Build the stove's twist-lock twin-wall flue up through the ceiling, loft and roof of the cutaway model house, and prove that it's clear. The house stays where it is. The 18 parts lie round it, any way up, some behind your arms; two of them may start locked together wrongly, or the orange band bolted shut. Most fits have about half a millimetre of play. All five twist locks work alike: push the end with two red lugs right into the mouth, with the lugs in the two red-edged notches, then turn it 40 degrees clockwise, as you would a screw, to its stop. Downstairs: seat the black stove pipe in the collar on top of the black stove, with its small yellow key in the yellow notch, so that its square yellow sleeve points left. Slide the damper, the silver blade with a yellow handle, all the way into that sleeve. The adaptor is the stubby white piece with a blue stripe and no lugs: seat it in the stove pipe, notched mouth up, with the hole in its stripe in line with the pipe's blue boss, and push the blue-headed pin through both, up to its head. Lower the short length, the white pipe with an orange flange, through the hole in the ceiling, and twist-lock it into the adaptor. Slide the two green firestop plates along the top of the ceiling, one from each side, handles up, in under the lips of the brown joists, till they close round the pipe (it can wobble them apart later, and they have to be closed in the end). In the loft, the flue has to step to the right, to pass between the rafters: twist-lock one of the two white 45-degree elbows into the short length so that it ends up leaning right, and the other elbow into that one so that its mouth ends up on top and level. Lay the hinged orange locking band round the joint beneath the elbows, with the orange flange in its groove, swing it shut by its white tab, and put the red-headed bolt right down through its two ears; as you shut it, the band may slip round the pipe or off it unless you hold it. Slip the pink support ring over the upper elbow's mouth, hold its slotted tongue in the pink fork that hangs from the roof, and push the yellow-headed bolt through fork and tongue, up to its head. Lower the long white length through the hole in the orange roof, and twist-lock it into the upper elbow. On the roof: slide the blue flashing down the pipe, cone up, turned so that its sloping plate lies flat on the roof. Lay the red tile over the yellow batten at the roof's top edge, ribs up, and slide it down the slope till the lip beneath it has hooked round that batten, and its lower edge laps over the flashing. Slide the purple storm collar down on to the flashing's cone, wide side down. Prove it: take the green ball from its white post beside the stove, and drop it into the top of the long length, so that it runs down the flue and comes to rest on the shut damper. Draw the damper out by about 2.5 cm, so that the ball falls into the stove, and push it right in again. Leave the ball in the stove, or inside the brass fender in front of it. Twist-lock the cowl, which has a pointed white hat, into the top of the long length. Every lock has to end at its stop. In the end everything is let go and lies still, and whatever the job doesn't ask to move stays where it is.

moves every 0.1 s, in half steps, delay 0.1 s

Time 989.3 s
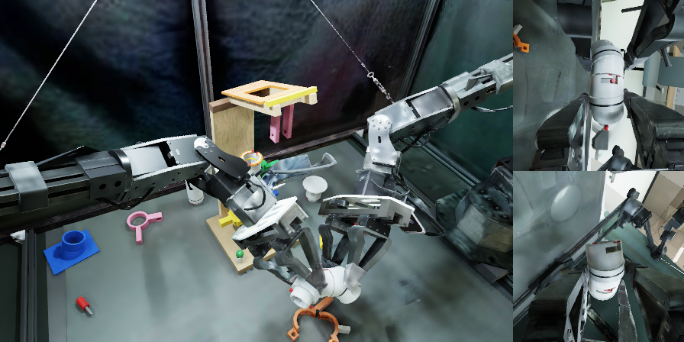C542 R527606311470554421536430438036 L521604310571554455536417458036

L499502502494498499490
hold
hold
hold
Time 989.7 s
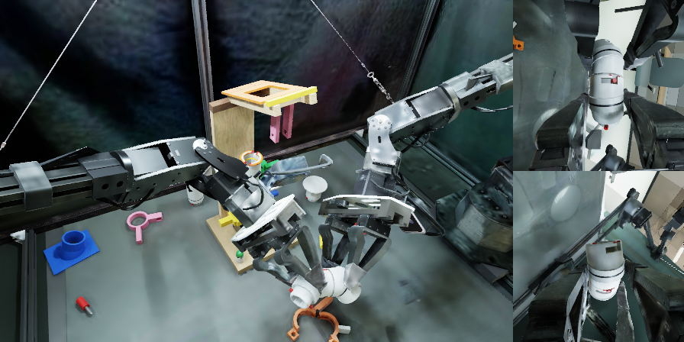C542 R527606311470554421536430438036 L521604310571553454536416459036

hold
hold
hold
hold
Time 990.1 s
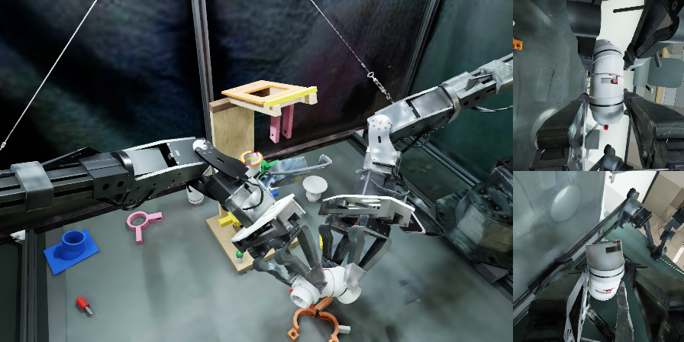C542 R527606311470554421536430438036 L521604310571552453536416460036

hold
L496500500
L492500498
L484498497
L478496494
L476496495
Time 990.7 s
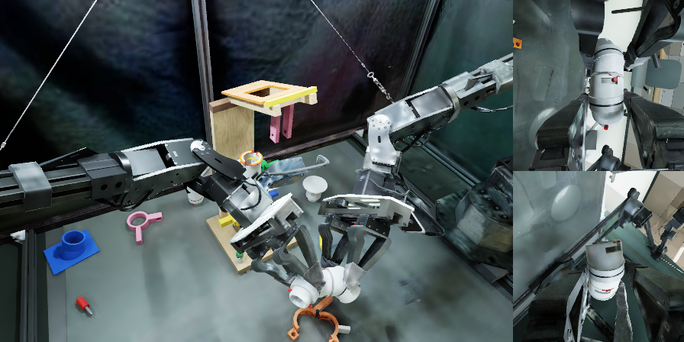C542 R527606311470554421536430438036 L519603310572551453536415462036

L477496494
L478494494
L479492493
L481488489
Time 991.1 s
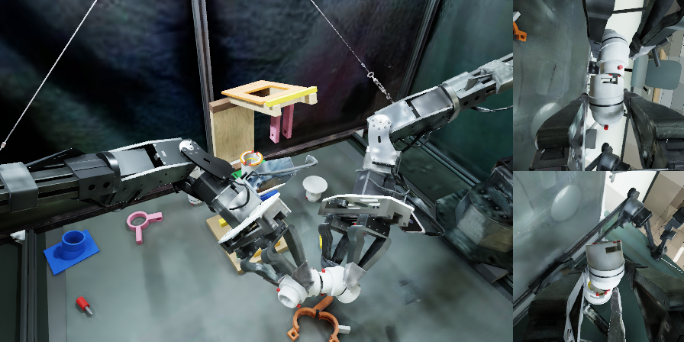C542 R527606311470554421535430438036 L516604310572552454538415463036

L487490490
L493492492
L497494492
L496494494
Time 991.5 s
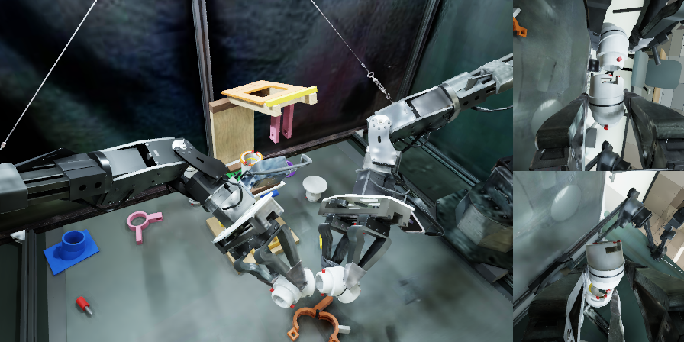C542 R527606311470554421535430438036 L514603310572552454537415462036

L498494495
L500498496
L500502496
L500502496
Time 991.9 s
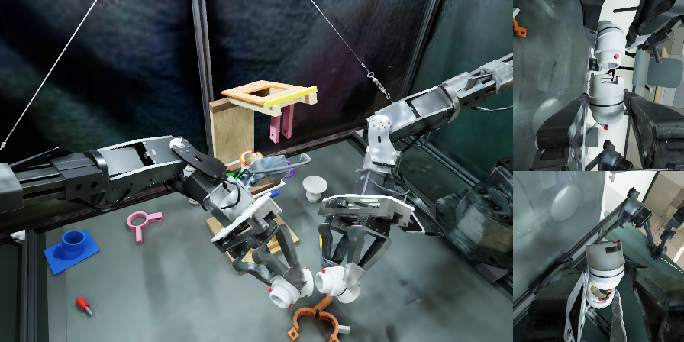C542 R527606311470554421535430438036 L514603310572552454537415461036

L502500496
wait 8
R495498531491514487490
R492494560482530472490
R490490584475540462490
